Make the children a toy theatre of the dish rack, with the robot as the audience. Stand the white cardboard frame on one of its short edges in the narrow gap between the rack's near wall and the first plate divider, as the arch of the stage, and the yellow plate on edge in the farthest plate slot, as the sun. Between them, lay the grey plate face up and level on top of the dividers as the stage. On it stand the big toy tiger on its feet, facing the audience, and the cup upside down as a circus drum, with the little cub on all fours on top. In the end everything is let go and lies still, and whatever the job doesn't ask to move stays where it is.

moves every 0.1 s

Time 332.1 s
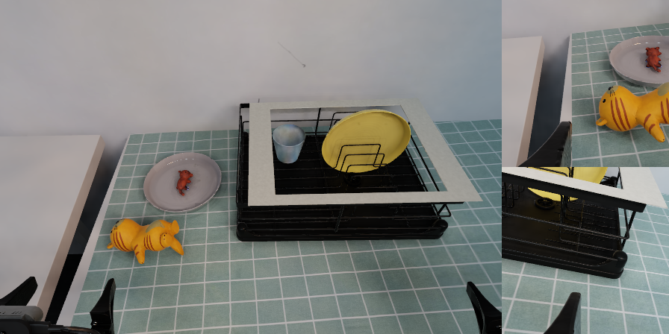C548 R584607292503538593598482505100 L431606291496532595599512500099

R500496501497499498500
R500493502494498495500
R501485505490496491490
R501479507487494487490
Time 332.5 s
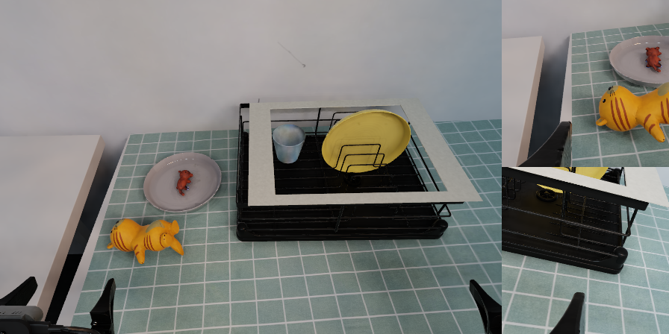C548 R584605293502545589597478508093 L431606291496532595599512500099

R502476511485493483488
R503476514485493482493
R503477520485493481490
R503477524485494480493
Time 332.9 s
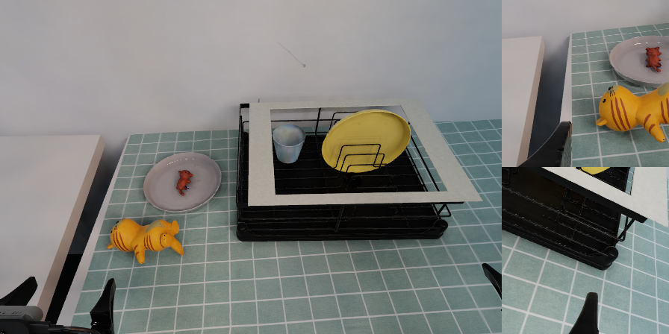C548 R585598296504557582592466520081 L431606291496532595599512500099

R502477529486495479489
R503477533488496479492
R502479538490497479489
R499481540491496479492
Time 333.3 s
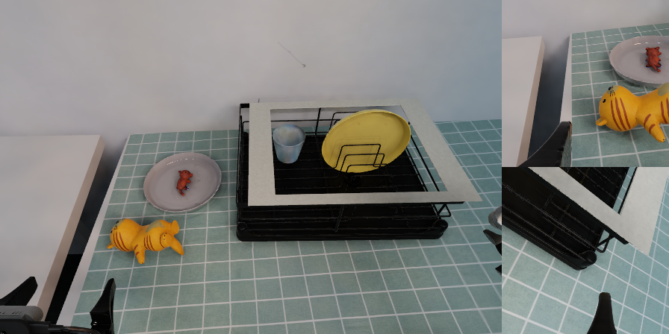C548 R584591308514568572579449534066 L431606291496532595599512500099

R499486530494497484500
R497487531495498485492
R494488534495498484493
R494489533496498485500
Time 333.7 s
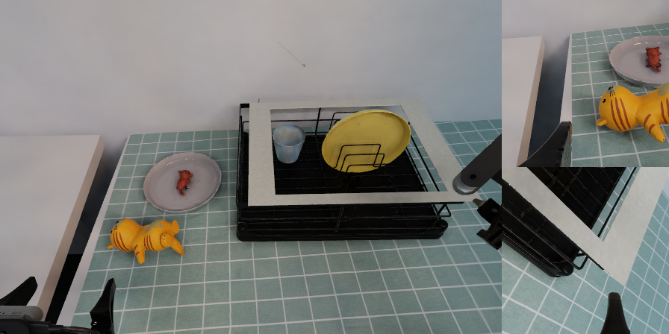C548 R582588319522570568567439541057 L431606291496532595599512500099

R491490535497498484492
R488492537498498483492
R488491536499498484500
R485492537500498484492
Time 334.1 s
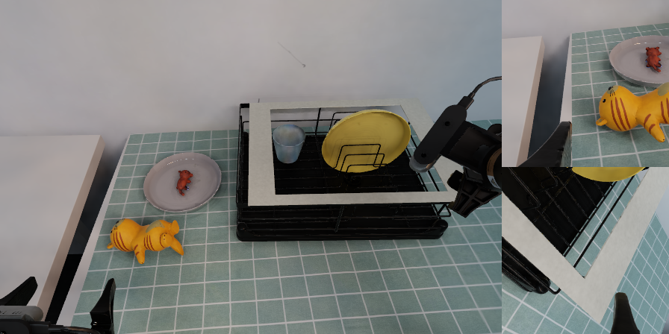C548 R578587330531568566554430547048 L431606291496532595599512500099

R483493537500498483492
R480494538501498483500
R478495537502498483493
R476496536503498484493
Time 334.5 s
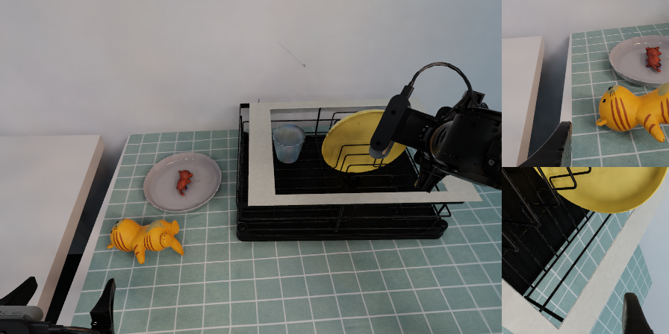C548 R570587343539563567539422550038 L431606291496532595599512500099

R475497536503498484500
R484497524503499489500
R484498521503499490493
R482498520504499490493
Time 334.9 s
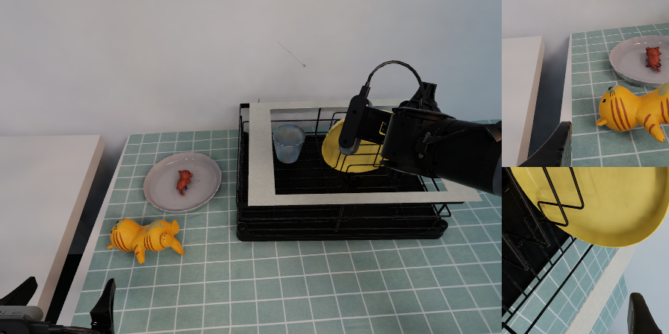C548 R563588351544557570527418550031 L431606291496532595599512500099

R481498521504499490500
R483498518504499491500
R488497514504500493500
R491496512504500494500
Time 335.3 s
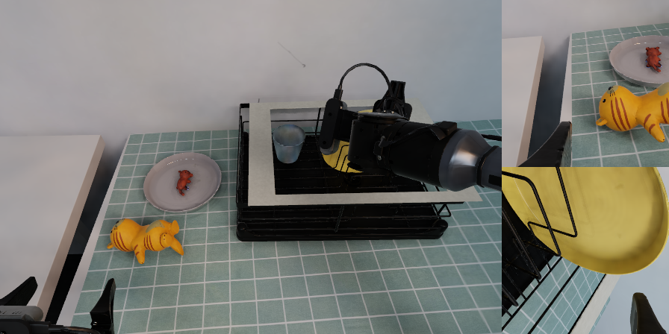C548 R557590357547551572518415549030 L431606291496532595599512500099

R492496510504501495500
R493496509503501495500
R494496508503501495500
R495496507503501496500
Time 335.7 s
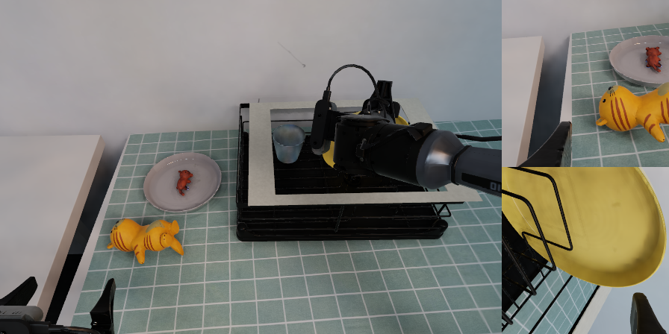C548 R554590359548549573514414548030 L431606291496532595599512500099

R495496507503500496500
R495496507503500496500
R497495505503501497500
R499495503502501498500
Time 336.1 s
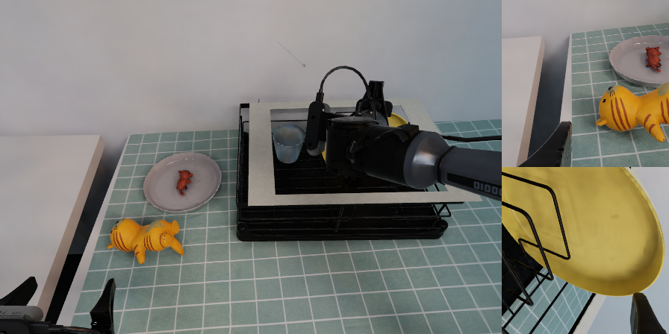C548 R553591361548547574512413548030 L431606291496532595599512500099

R501495502502502498500
R502495502502502498500
R501495502502501498500
R501495502
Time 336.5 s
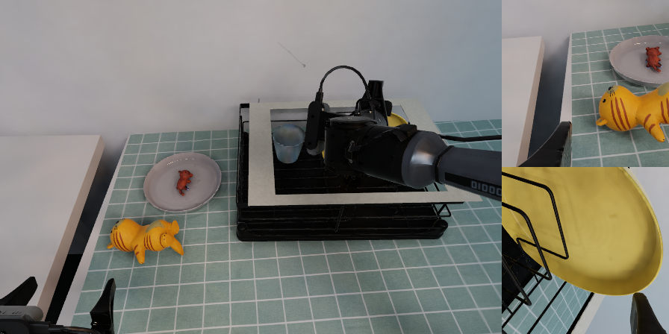C548 R553590361549546574511413547030 L431606291496532595599512500099

R501495501
R501497501
hold
hold
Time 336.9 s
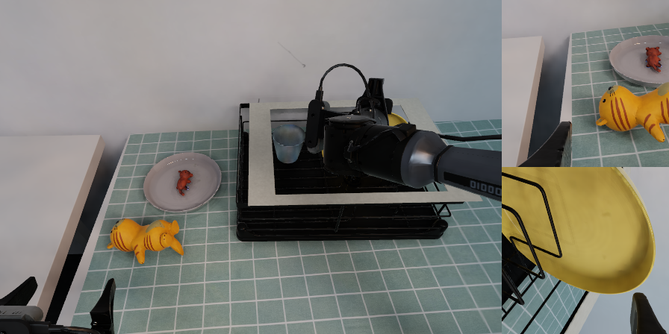C548 R553589361550545574510412546030 L431606291496532595599512500099

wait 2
R505504509
R510507517
R508507516
R509507517501498501495
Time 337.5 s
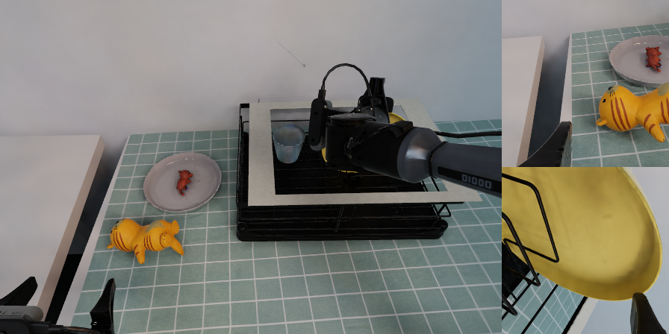C548 R555591364551544574510412546029 L431606291496532595599512500099

R507506516501498501495
R507507516501498501495
R507507515
R504505511
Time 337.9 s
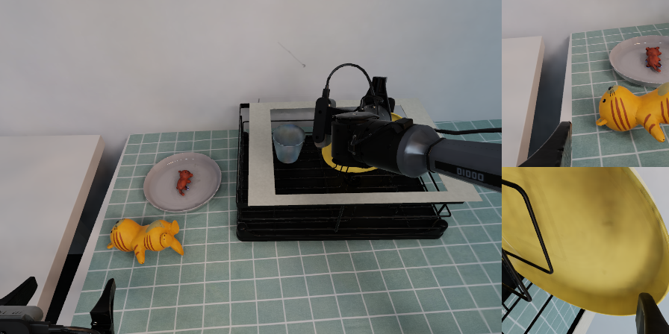C548 R558593369550544575509411545023 L431606291496532595599512500099

R503504509
R503504509
R503504509
R504504510
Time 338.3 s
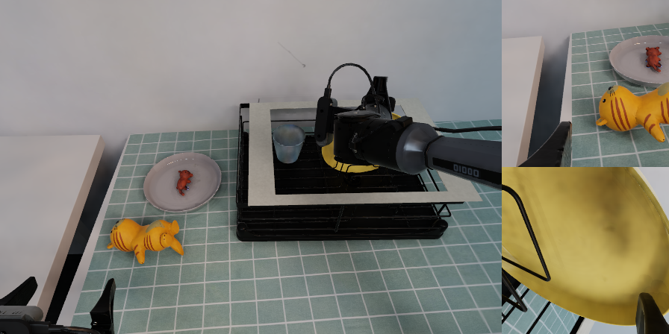C548 R559594371550544575509411545023 L431606291496532595599512500099

R504504510
R502503507
R501502505
R500501503
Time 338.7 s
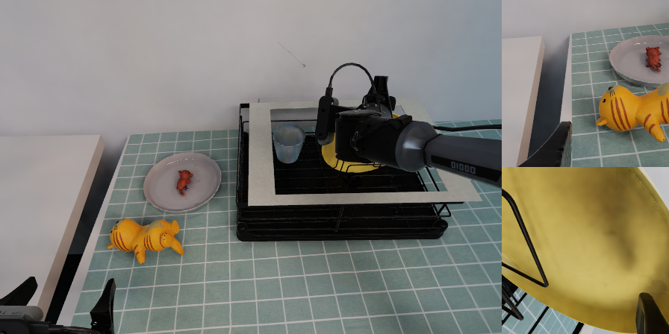C548 R560595372550544575510411545023 L431606291496532595599513500099

R500501503
R500501503500498501495
R500501502500498501495
R500501502500499501495
R500501500500500501495
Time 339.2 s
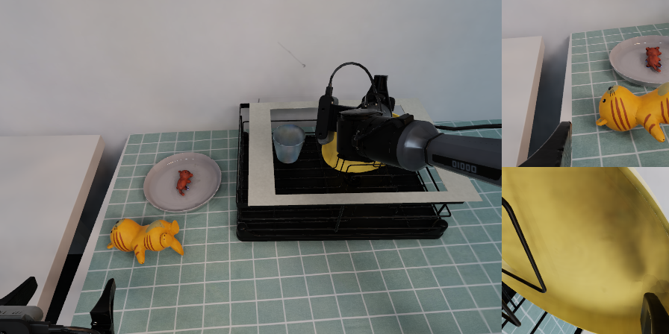C548 R560595373549544576510411545017 L431606291496532595599513500099

R500501499500500500495
R500500499499500500495
R500501499499500500495
R500500499499500500495
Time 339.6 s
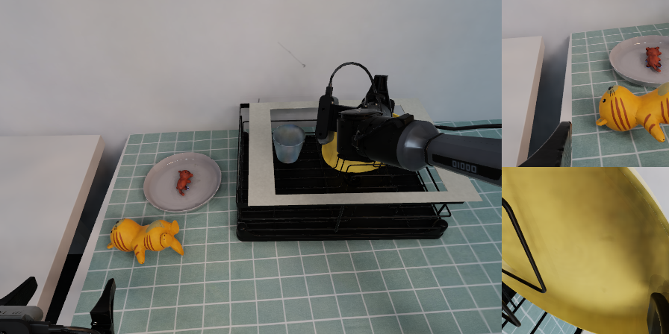C548 R560595373549544575510411545009 L431606291496532595599513500099

R500500499500500500495
R500500500500500500495
hold
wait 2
R500499500500500500508
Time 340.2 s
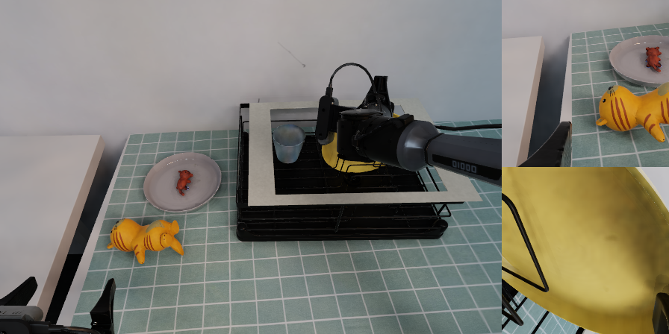C548 R560595373549544575510412546004 L431606291496532595599513500099

hold
hold
hold
R500492497502500500500
R500485494503500500500
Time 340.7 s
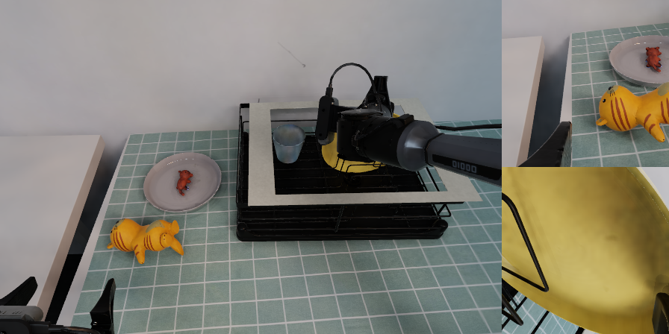C548 R560595373549544575510412546004 L431606291496532595599513500099

R500475493504500500500
R500466492504500500500
R501459492504501499500
R501454493
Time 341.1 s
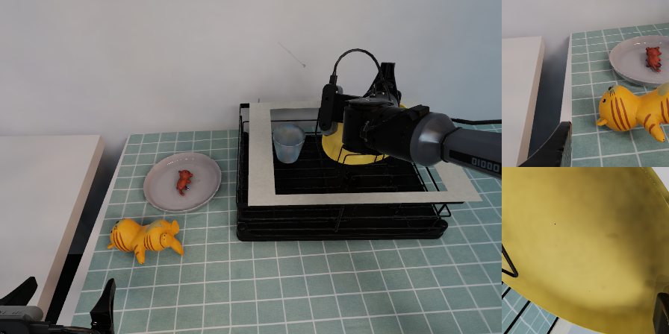C548 R560586372548541577509410542003 L431606291496532595599513500099

R502451493
R502450493
R502451498501501500500
R501453504502500500500
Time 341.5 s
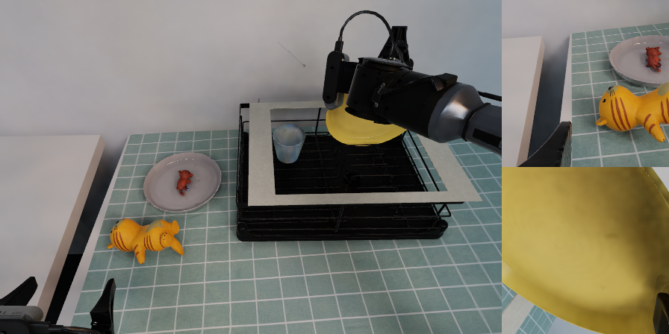C548 R560573372549540578509409541003 L431606291496532595599513500099

R500468516
R501484523
R503498527500501499500
R502506524
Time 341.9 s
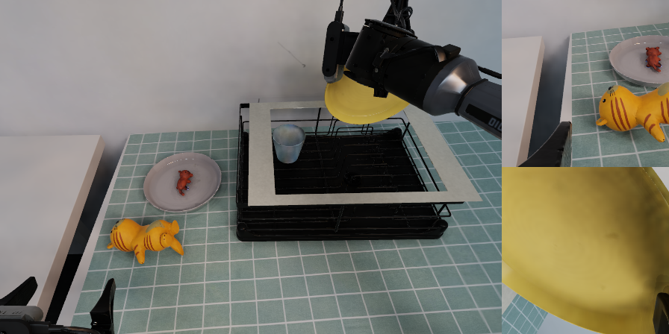C548 R559564378548538579510408538003 L431606291496532595599513500099

R501505519
R500501515
R499499513
R500499511
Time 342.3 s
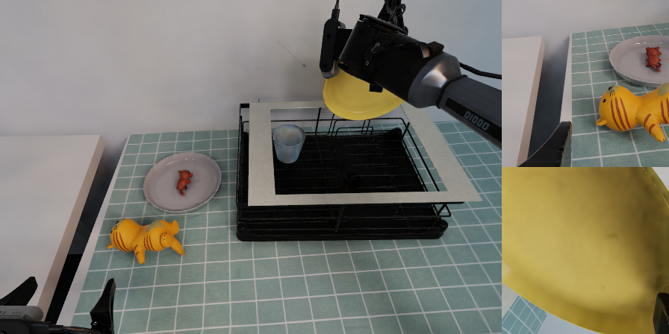C548 R559566385549538579509408539003 L431606291496532595599513500099

R500500510500501500500
R500501509
R501501509
R502501507
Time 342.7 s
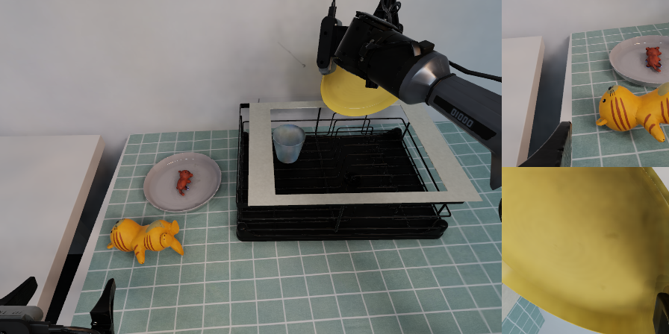C548 R559566388548538579509408538003 L431606291496532595599513500099

R503500504
R502500502
hold
hold
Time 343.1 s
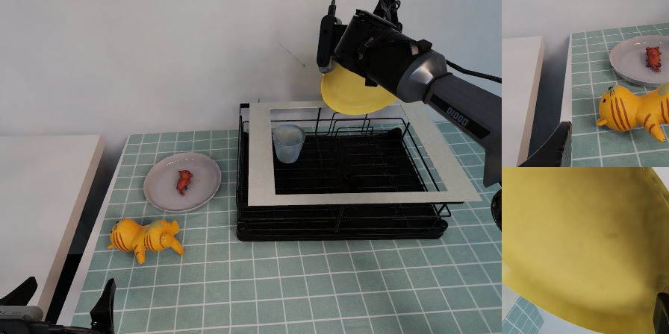C548 R559566389549538579509408538003 L431606291496532595599513500099

R502500499
R502500499
hold
hold
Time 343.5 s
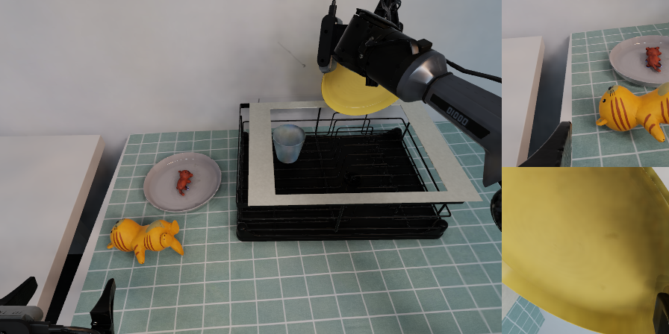C548 R559566389549538578509408539003 L431606291496532595599513500099

hold
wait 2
R501505501502499500500
R502509502
R502511504503499500500
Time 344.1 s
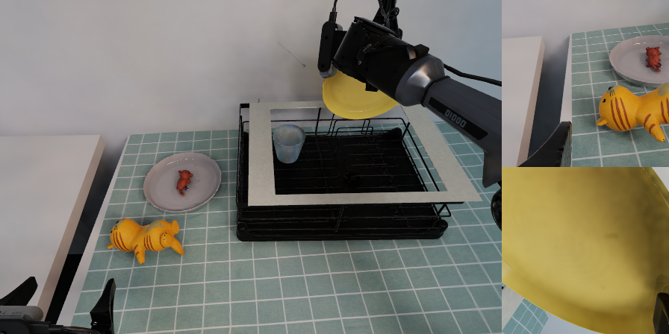C548 R560569389550538578510408539003 L431606291496532595599513500099

R500506505503498500500
R499506505503498500500
R498510504
R498517504
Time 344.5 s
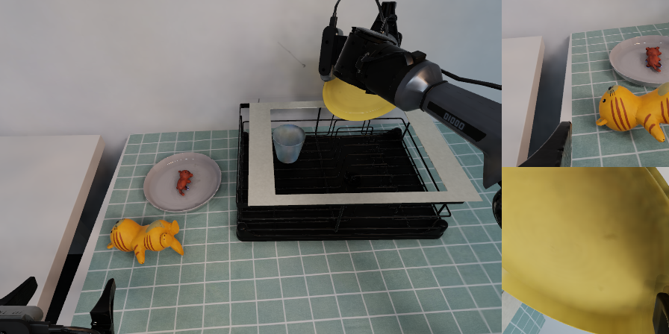C548 R561570390550535579509407536003 L431606291496532595599513500099

R497525504
R497536505
R496547505497499502500
R496546504495499502500
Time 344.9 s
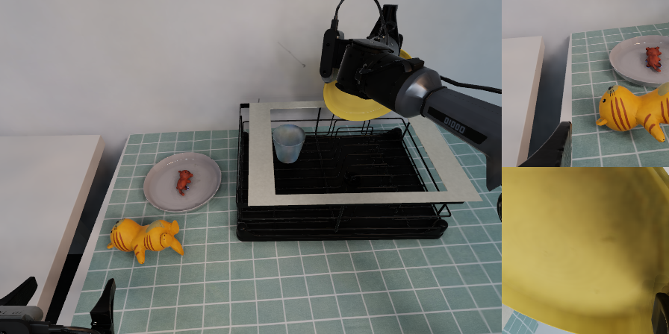C548 R562570391550530581508405530005 L431606291496532595599513500099

R495554504493499502500
R494561504492498502508
R494566504491498502500
R493567504490498502500
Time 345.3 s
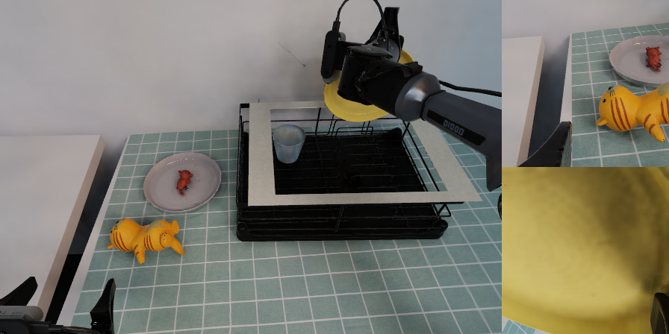C548 R563570392551526582508404526006 L431606291496532595599513500099

R492568503488498502500
R491571502487498501508
R491571502487498501500
R491573502486498501500
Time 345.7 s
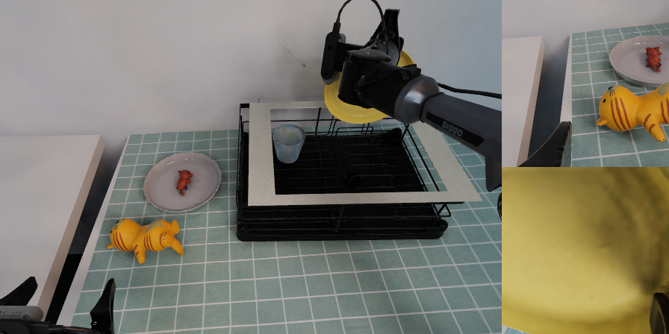C548 R563571392551525582509403524007 L431606291496532595599513500099

R491572502486498501500
R491572501486498501508
R493558501490498501500
R493560501489498501500
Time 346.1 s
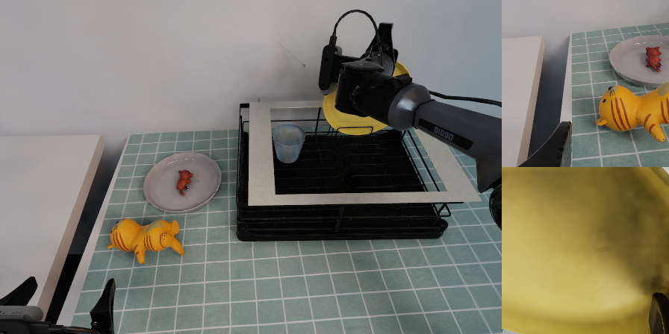C548 R562577392551528582508404528008 L431606291496532595599513500099

R493562501489498501500
R493561501488498501500
R493561501488498502500
R493561501488498501500
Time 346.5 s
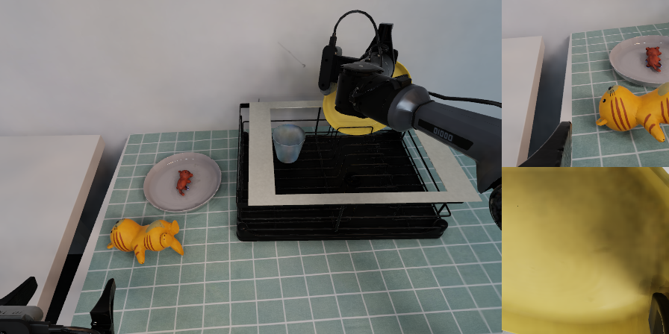C548 R562577392551527582508404527008 L431606291496532595599513500099

R493561501488498501500
R493561501488498502500
R493561501488498502500
R493561501488498501500
R493561501488498501500
R493561501488498501500
R493561501488498501500
R493561501488498501500
R493561501488498501500
R493561501488498501500
R500500500500500500500
hold
R499507500
R498508501
R497507496496499501500
R497505492493498502500
R496504489491498503500
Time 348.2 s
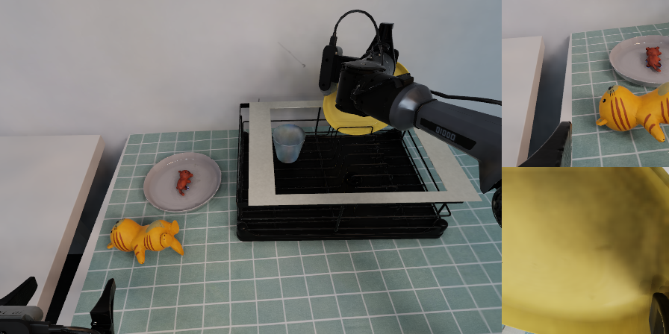C548 R562577391551529581508405529008 L431606291496532595599513500099

R496504488491498503500
R496501488493498503500
R496499491496498502500
R497496490496498501500
